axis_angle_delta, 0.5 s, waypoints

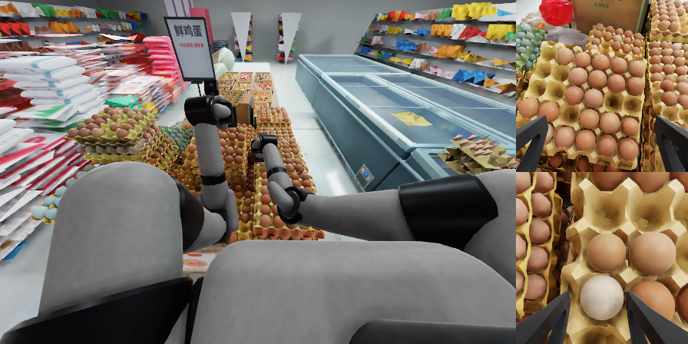R 658 39 228, 57 3 -82, 4 -100 -1, 46. L 597 216 475, 85 15 -50, 17 -99 0, 89. Base. Camera 62 62 738, 70 0 -72, 1 -100 1

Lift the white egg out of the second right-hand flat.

right position: 0.2 0.1 -1.7; rotation: 0.37 -0.83 -0.43 0.4; gripper: 4.7
left position: 0.0 0.0 0.0; rotation: 0.09 -0.89 0.45 0.1; gripper: 8.9
